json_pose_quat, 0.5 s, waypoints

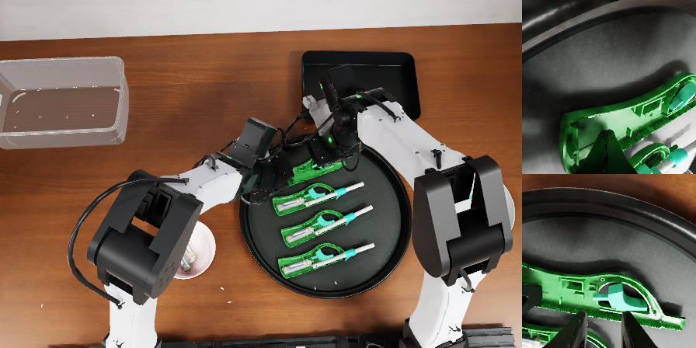R 390 -111 61, 11 20 -97, 38 -91 -14, 23. L 356 -42 19, 19 -57 -80, 29 -75 60, 0. Camera 21 28 897, 37 -1 -93, -4 -100 0
{"right": {"position": [0.390, -0.111, 0.061], "rotation": [0.087, -0.975, -0.190, -0.075], "gripper": 0.023}, "left": {"position": [0.356, -0.042, 0.019], "rotation": [0.314, 0.933, 0.169, 0.046], "gripper": 0.000}}

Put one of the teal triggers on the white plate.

{"right": {"position": [0.395, -0.117, 0.047], "rotation": [0.076, -0.971, -0.216, -0.069], "gripper": 0.024}, "left": {"position": [0.355, -0.041, 0.016], "rotation": [0.307, 0.935, 0.173, 0.044]}}
